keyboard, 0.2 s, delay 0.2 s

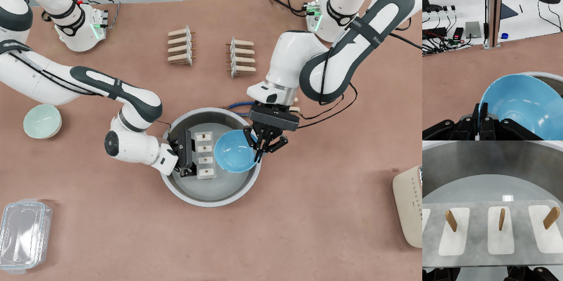R -60 1009 272, 67 74 5, 8 1 -100, 61. L 113 822 227, -24 67 -71, -96 -4 28, 7. Camera 1042, -3 95 32, 100 3 0

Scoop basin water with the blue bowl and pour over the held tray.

R> x40 L> a16 r32 w6 k8 l11 x6
